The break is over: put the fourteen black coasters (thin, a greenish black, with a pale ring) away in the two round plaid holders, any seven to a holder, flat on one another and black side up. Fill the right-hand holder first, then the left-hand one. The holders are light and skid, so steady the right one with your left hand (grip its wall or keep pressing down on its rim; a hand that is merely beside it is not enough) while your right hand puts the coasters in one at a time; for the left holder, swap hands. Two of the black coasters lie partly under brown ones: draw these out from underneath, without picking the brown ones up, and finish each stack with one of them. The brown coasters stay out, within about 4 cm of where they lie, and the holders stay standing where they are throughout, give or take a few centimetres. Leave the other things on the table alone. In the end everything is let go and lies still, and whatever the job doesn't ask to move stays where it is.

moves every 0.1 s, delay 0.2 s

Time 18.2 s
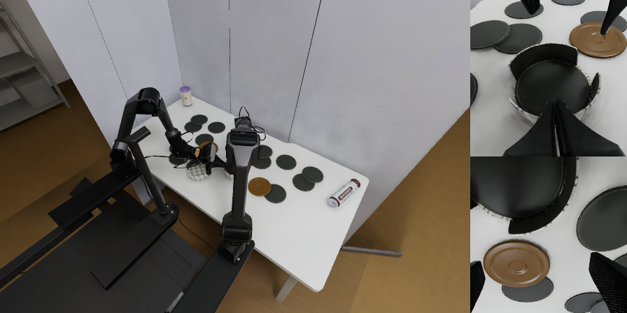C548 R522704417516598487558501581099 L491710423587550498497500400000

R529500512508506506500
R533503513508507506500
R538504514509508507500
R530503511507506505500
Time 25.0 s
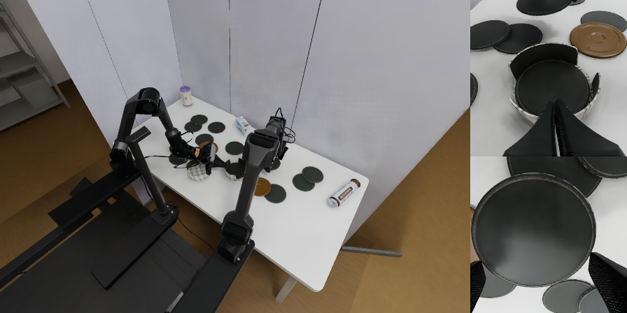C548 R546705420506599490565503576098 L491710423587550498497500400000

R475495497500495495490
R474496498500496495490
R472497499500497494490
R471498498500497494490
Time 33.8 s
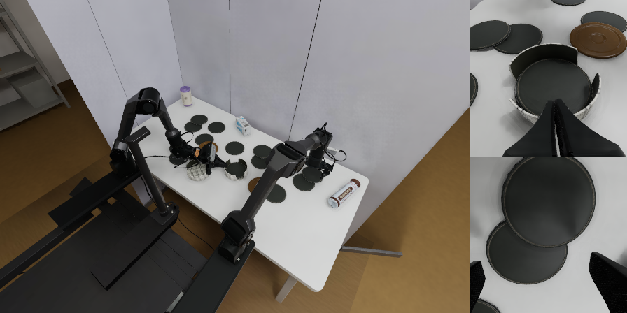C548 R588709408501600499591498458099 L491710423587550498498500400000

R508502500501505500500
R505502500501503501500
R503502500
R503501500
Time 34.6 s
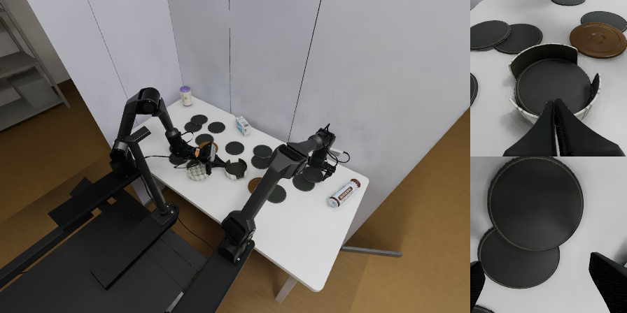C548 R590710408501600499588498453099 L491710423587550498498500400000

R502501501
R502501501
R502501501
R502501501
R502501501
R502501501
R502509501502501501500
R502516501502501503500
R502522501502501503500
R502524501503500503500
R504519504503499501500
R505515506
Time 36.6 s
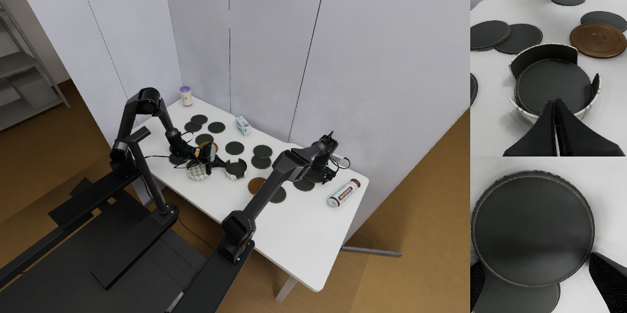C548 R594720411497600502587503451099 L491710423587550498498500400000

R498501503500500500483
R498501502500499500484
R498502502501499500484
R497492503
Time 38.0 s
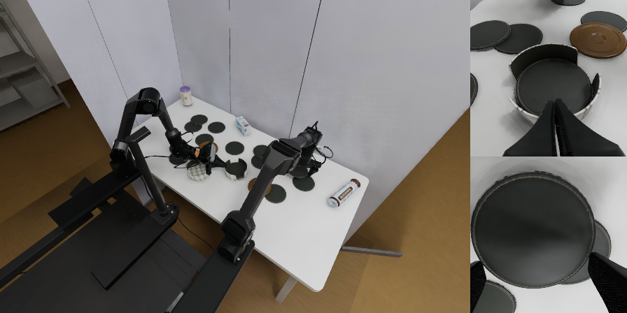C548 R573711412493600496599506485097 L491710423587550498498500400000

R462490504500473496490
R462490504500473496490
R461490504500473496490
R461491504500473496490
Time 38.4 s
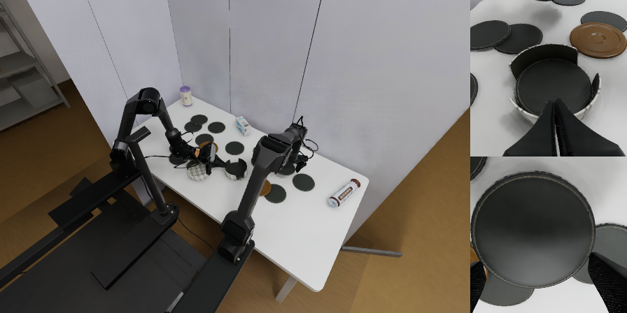C548 R559708412495600493599506514097 L491710423587550498498500400000

R460491504500474496490
R460492504499474496490
R460493504498474495490
R473495504499482496490
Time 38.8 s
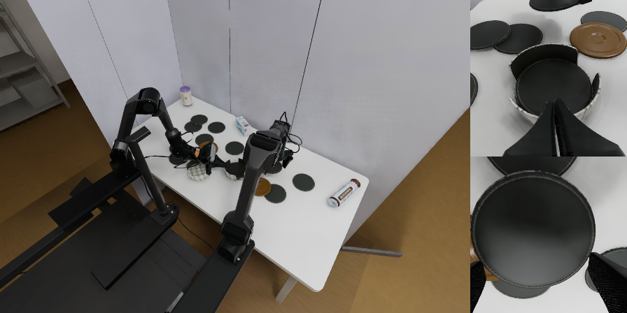C548 R545705413499600490591504541097 L491710423587550498498500400000

R473496503498482495490
R468497502497481494490
R475498501498484495490
R474498501498485495490
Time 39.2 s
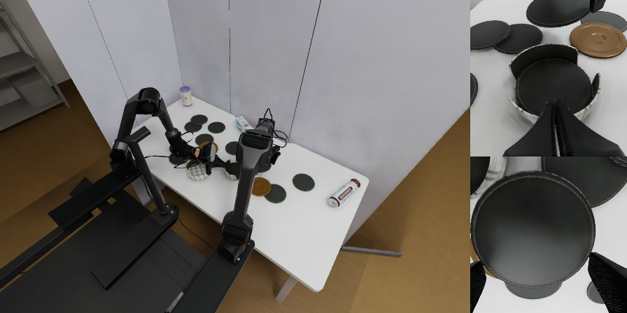C548 R534704414505599488580503559097 L491710423587550498498500400000

R476498501497486495490
R479499500497487494490
R480499499497489495490
R484500498497491495490
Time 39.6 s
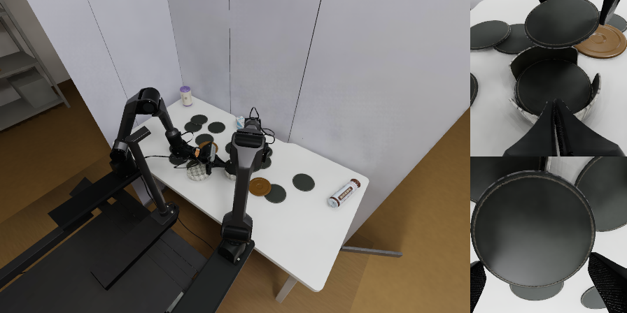C548 R525703415512598487569501572097 L491710423587550498498500400000

R488500497497493496490
R490500497498494496490
R491501497498495497490
R492501497498495497490
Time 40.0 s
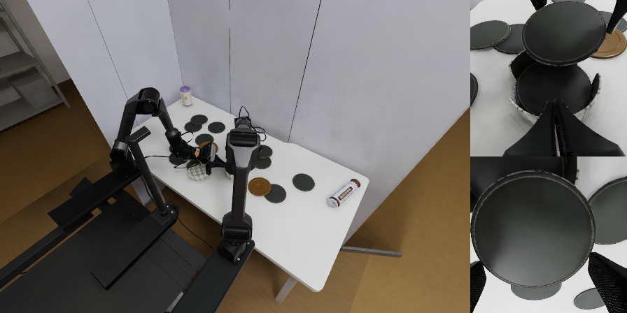C548 R519703416517598487562500578097 L491710423587550498498500400000

R492501497498495497490
R492502496497495497490
R495502496498497497490
R498502496498498498490
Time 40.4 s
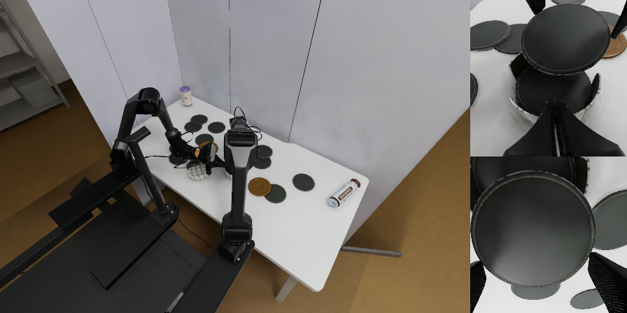C548 R516703416520597487558499581097 L491710423587550498498500400000

R500502496
R501503496
R501502497
R501502497
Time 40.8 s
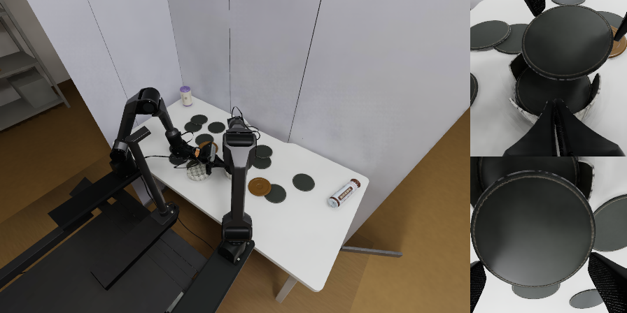C548 R515703416521597487557499582097 L491710423587550498498500400000

R501502497
R501502497
R501502497
R501502497
R500502497
R500502497
R500502497
R500502498
R497507501498498498490
R493511504497497497490
R490514508497496497490
R489514511497496497490
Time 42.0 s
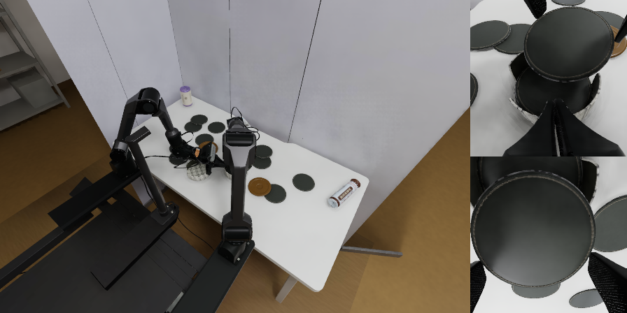C548 R515704415522596485556500583097 L491710423587550498498500400000

R489510511499497498490
R490507510
R491503509
R492502508
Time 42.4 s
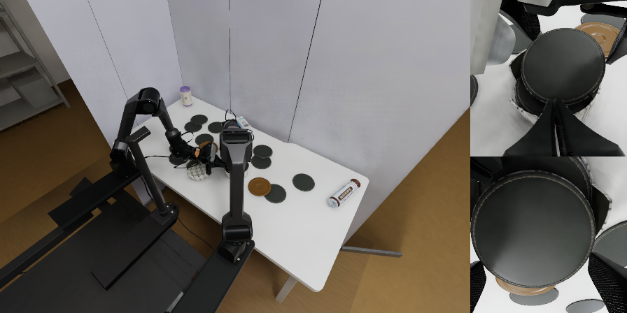C548 R511709418525595483552502585097 L491710423587550498498500400000

R493501506
R494500505
R496499504
R497499503
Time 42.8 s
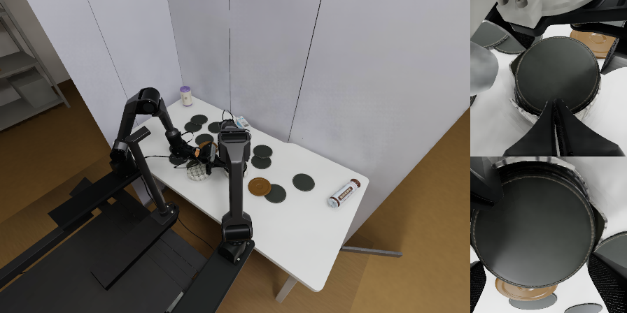C548 R509710419526595483552501586097 L491710423587550498498500400000

R498499502501500500514
R498499502
R499499502
R499499502
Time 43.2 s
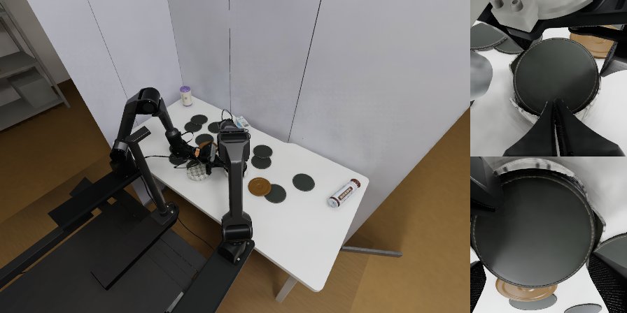C548 R508710420526595483552501586098 L491710423587550498498500400000

R499499502
R499499502
R504494499502500502500
R509488495503500504500
R521484491504500506500
R531483489506501508500
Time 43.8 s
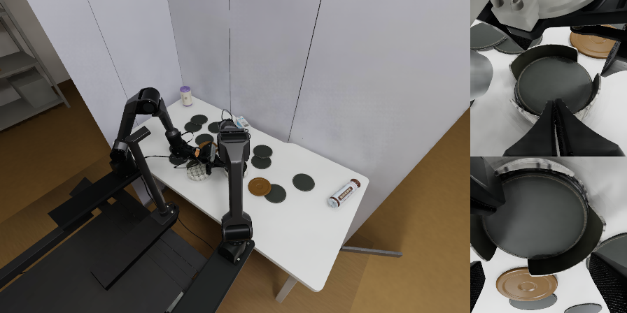C548 R508709419526595483552501586099 L491710423587550498498500400000

R530487491506501508500
R532493492505501507500
R535497493505500506500
R538500493505500506500
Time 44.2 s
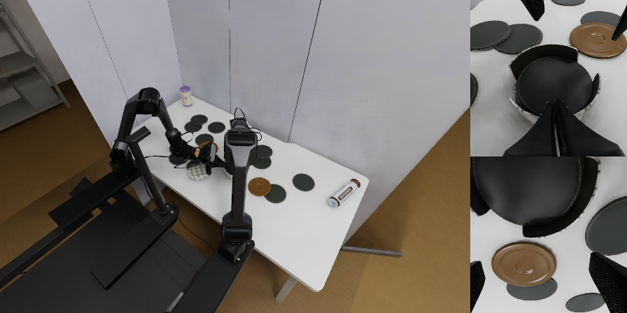C548 R518704415519597485554502584099 L491710423587550498498500400000

R541500494506501506500
R541500494506501505500
R541500494506501505500
R541500494506501505500
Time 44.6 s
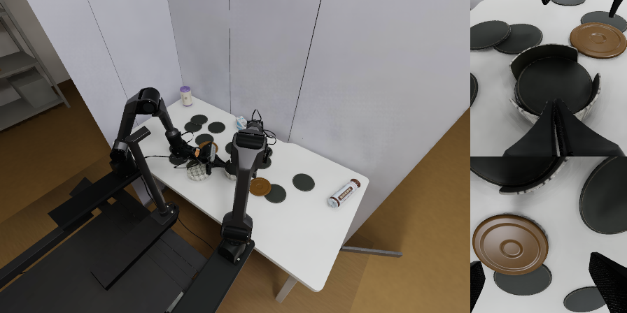C548 R531704412513598488555503583099 L491710423587550498498500400000

R541500493506501504500
R542500494506501504500
R543501496505501503500
R543502497505501502500
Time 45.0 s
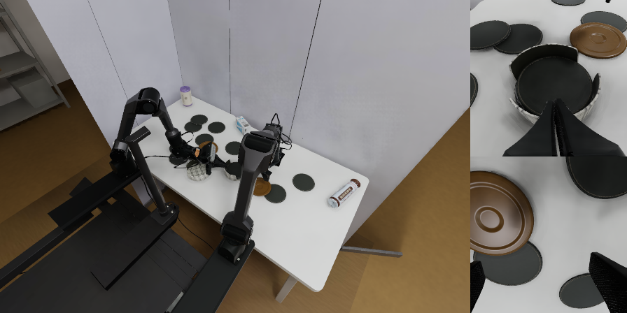C548 R545705408507599491557503582099 L491710423587550498498500400000

R543503496505501502500
R543504494504501502500
R544505495504501502500
R543505494504501502500
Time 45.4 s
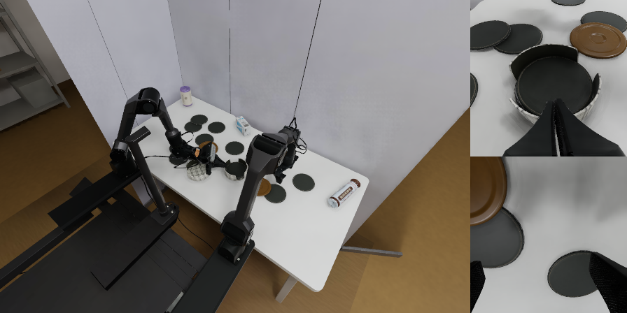C548 R559706405504600495559502581099 L491710423587550498498500400000

R543505494503501502500
R540505492502501502500
R535505492502501502500
R527504494
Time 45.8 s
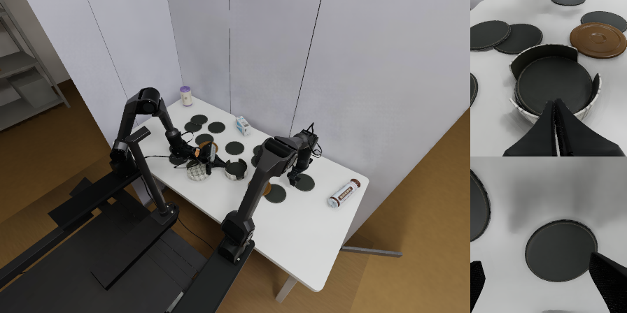C548 R574708403503600498561500579099 L491710423587550498498500400000

R522503495
R518502497501501501500
R515502497
R512501497
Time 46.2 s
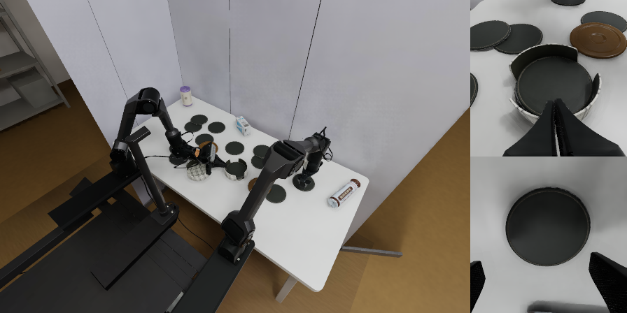C548 R583709401502600499562500579099 L491710423587550498498500400000

R510501498
R509501498
R509501498502500502500
R509501498
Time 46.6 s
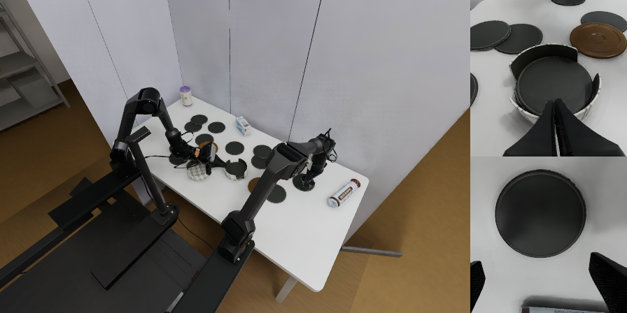C548 R587710400502600499562500578099 L491710423587550498498500400000

R509501498
R505500499
R502500500
hold
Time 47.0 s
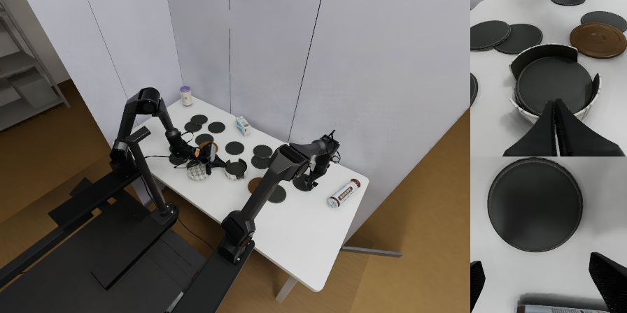C548 R590710400501600500563500578099 L491710423587550498498500400000

hold
R501508501
R501516501
R502522501
R502525501
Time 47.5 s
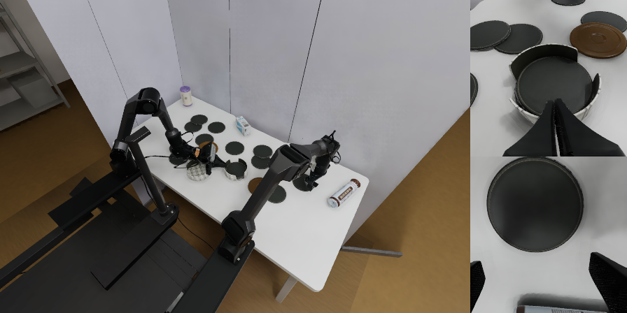C548 R590711399500600499563500578099 L491710423587550498498500400000

R501521502
R500516503
R497510505
R494506508
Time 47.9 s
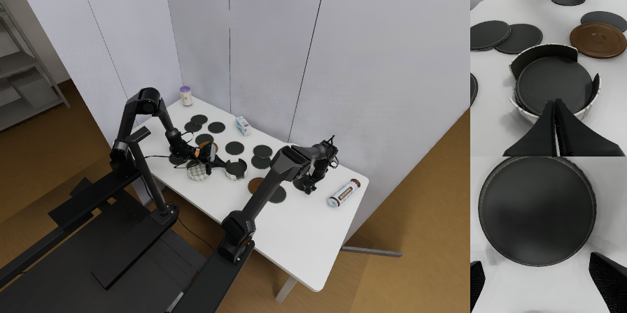C548 R590718399499600499562502578099 L491710423587550498498500400000

R491505510
R490504511
R492504509
R496504506
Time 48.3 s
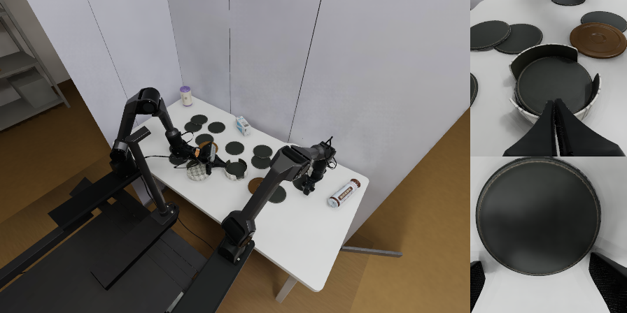C548 R588720400499600499562501578099 L491710423587550498498500400000

R499503504501501499481
R500502503501501499481
R500502502501501499485
R500502502501501499485
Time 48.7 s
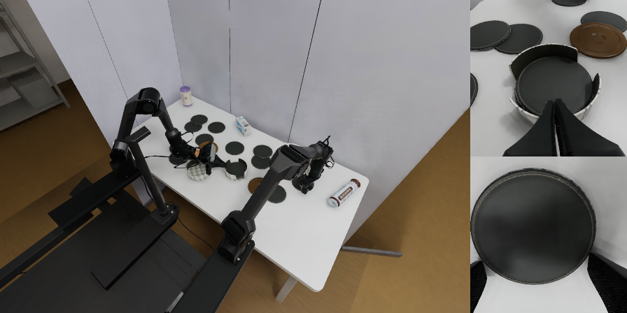C548 R587720402499600499562501578096 L491710423587550498498500400000

R500502502501501499485
R499494502
R499485502
R484476505
R470468508500500498490
R459472508
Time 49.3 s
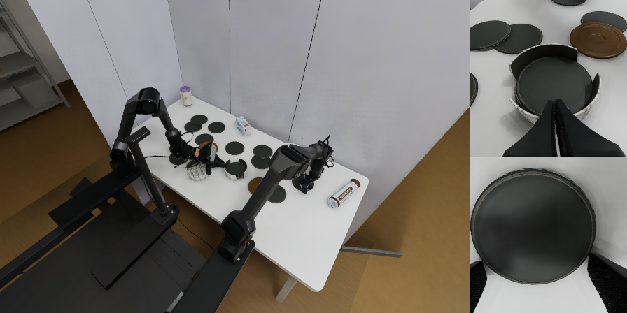C548 R587719402500600499563501578096 L491710423587550498498500400000

R456480508499500498490
R457487506498500498490
R471492504
R472491505
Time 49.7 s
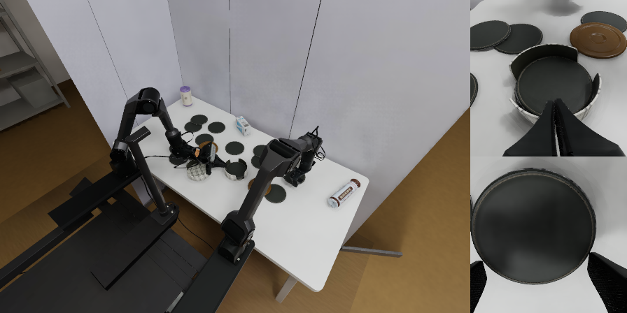C548 R574711405500600498562501578096 L491710423587550498498500400000

R469490507500500497490
R464488508500500496490
R472490508501500496490
R472491508501500496490
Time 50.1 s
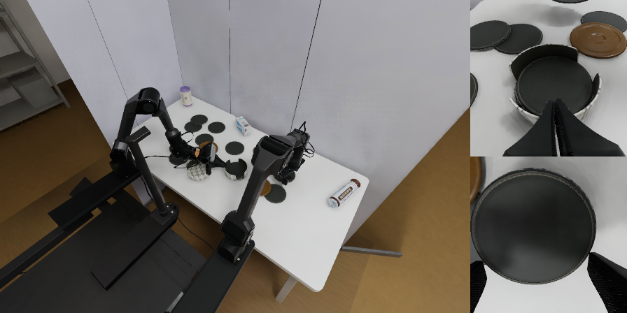C548 R562708405501600495562503578096 L491710423587550498498500400000

R469491508501500496490
R464490507500500496490
R472492507501500497490
R471493507500500496490
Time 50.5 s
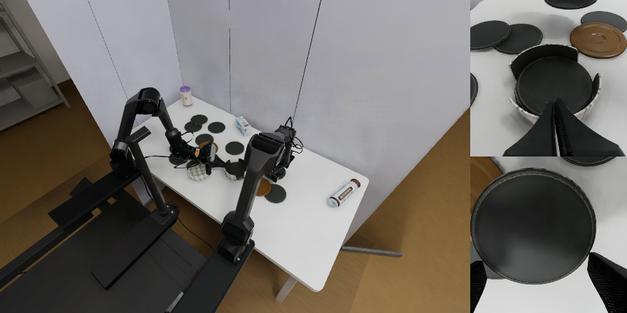C548 R551706407503600494562503579096 L491710423587550498498500400000

R467494507500500496490
R463493506499500495490
R471494505499500496490
R471496504498500495490
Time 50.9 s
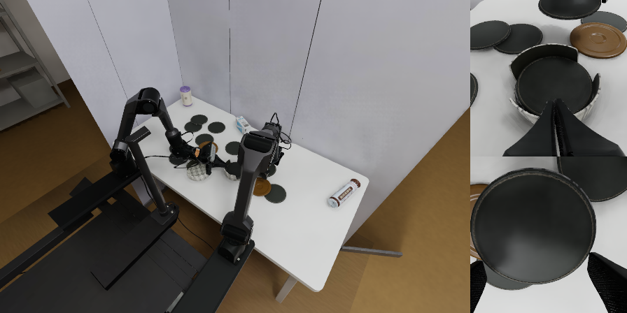C548 R540704410507600493561501579096 L491710423587550498498500400000

R468498503497500495490
R468498503497500494490
R470499502497500495490
R476500501497501496490
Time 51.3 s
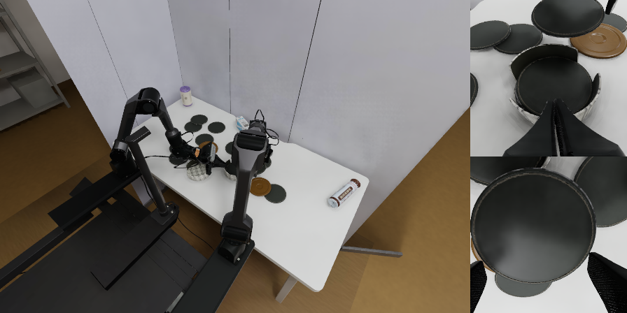C548 R529703413512599491561500580096 L491710423587550498498500400000

R482501501497501496490
R486501502497500496490
R489500503498500496490
R491500503499500497490
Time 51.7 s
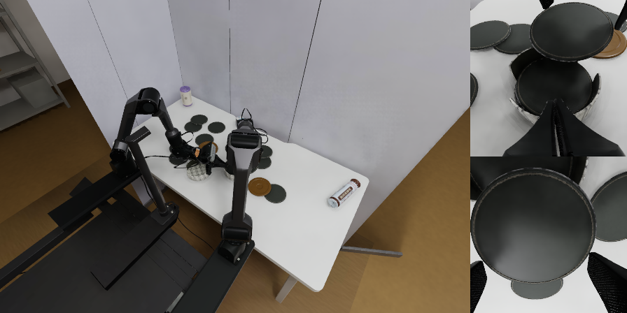C548 R520703413516598488561500580096 L491710423587550498498500400000

R492500502
R493500502499500498490
R493501502
R493500502499500497490
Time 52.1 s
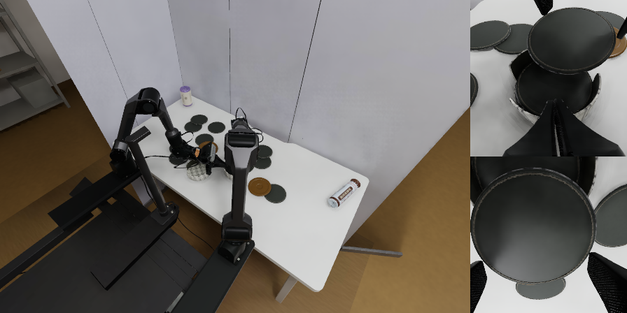C548 R516703414518597486560500580096 L491710423587550498498500400000

R496500502
hold
hold
hold
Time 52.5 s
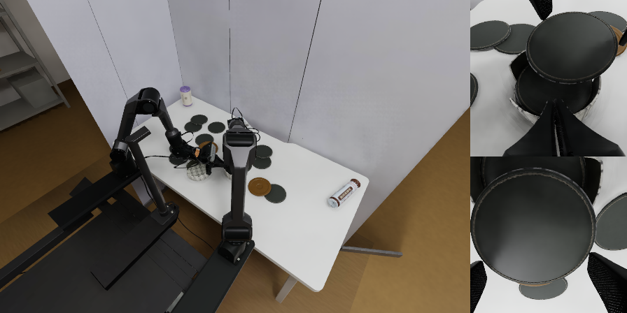C548 R514704414519597485560500580096 L491710423587550498498500400000

hold
hold
hold
hold
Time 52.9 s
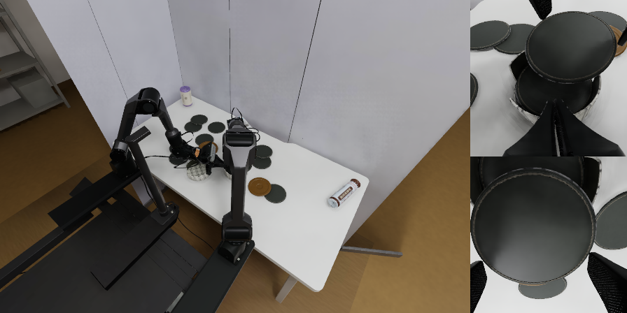C548 R514703414520597485561500580096 L491710423587550498498500400000

hold
R499503502499498500490
R498506504498496499490
R497510507497493499490
R495513509496490498490
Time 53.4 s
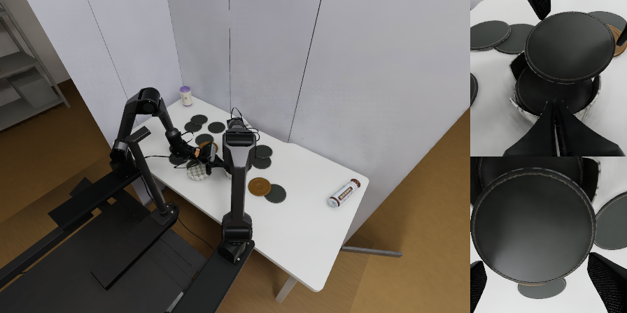C548 R514704415521597485560500580096 L491710423587550498498500400000

R493511509497492499490
R490508508498495500490
R490505507
R491503506
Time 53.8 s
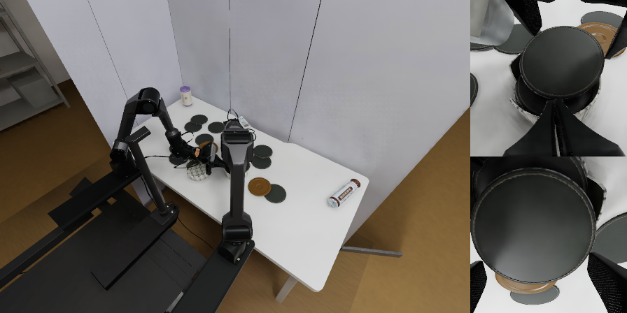C548 R512708417524596483554501584095 L491710423587550498498500400000

R492502504
R492502504
R493502503
R494502502
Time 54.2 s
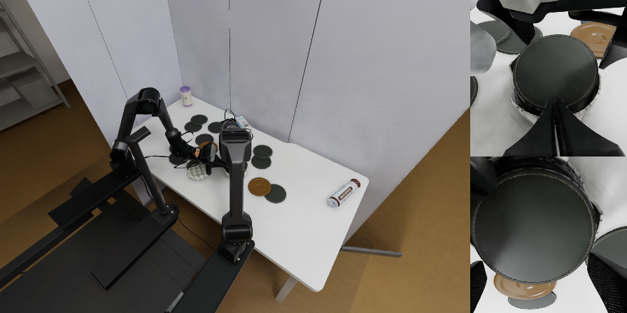C548 R510709420524596483552502585095 L491710423587550498498500400000

R496501501
R497501500
R498500499500500500514
R498500499500500501505
